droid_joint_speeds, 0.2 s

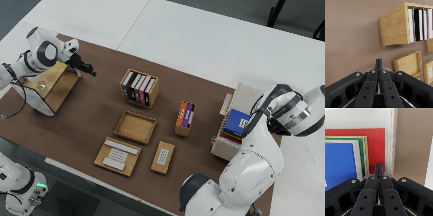R joints 1 10 -28 -92 14 97 -24, 562 -600 257, 2 19 -98, -6 -98 -19, 0. L joints -16 -2 9 -120 -38 128 23, 591 290 201, 21 -50 -84, -14 -87 48, 1. Camera 5 -341 1189, 46 19 -87, 38 -93 0

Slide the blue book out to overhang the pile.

[-0.01, 0.00, 0.01, 0.00, -0.01, 0.00, 0.00, 1.00, 0.00, 0.00, 0.00, 0.00, 0.00, 0.00, 0.00, 0.99]
